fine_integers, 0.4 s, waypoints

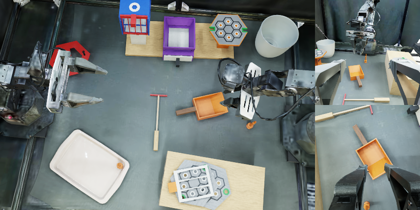R 61 -155 131, 8 53 -84, 98 -18 -2, 25. L 9 177 272, 2 -100 -3, -100 -2 6, 65. Camera -225 24 916, 29 2 -96, 10 -99 1
6089,-15524,13082,-20789,-17262,-5816,2540,862,17724,27198,12775,-11757,11594,6520

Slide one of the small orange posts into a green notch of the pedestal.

1541,-30170,9267,-19196,-19307,-5273,2386,862,17723,27203,12775,-11755,11594,6520
